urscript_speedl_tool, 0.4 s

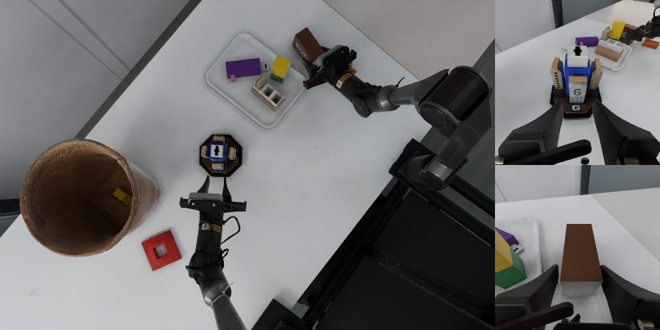R 194 895 377, -47 50 72, 84 0 55, 58. L -81 841 20, 6 50 86, 100 0 -6, 42. Camera 938, 0 100 7, 100 0 0

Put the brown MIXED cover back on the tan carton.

speedl(in_tool([0.000, 0.000, 0.000, 0.00, 0.00, -0.01]), a=5) # right
rq_move(210) # right
speedl(in_tool([0.000, 0.000, 0.000, 0.00, 0.00, 0.00]), a=5) # left
rq_move(147) # left
